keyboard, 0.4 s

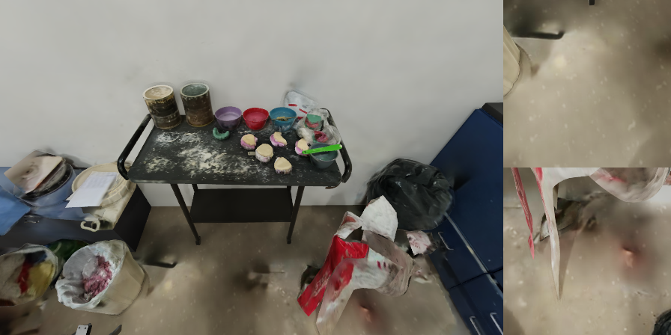R 455 763 62, 0 77 64, 100 1 -1, 84. L -438 763 90, 5 76 64, 100 -2 -5, 84. Base. Camera 593, -1 73 69, 100 2 0

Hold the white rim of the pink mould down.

L> d108 f7 w78 i1 e7 l10
